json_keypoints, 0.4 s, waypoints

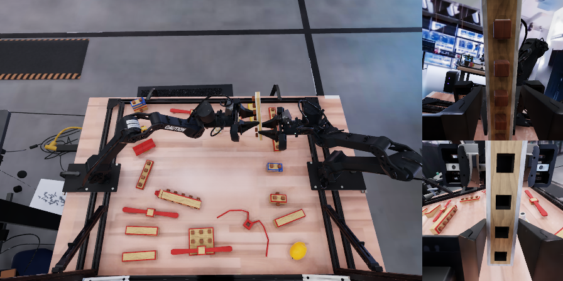R 142 -183 168, 8 97 -22, 96 -14 -24, 31. L 157 -155 223, -7 -97 21, -96 12 24, 44. Camera -301 15 1024, 42 0 -91, -1 -100 0
{"right": {"points": [132.2, -299.2, 194.9, 117.5, -179.2, 174.2, 166.8, -186.2, 162.1]}, "left": {"points": [166.0, -37.5, 197.8, 126.3, -150.6, 230.8, 188.2, -158.5, 215.6]}}

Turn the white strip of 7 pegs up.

{"right": {"points": [132.0, -299.4, 194.9, 132.3, -181.4, 170.8, 151.5, -184.2, 165.9]}, "left": {"points": [166.4, -39.2, 197.3, 147.9, -154.9, 225.0, 167.2, -157.3, 220.4]}}
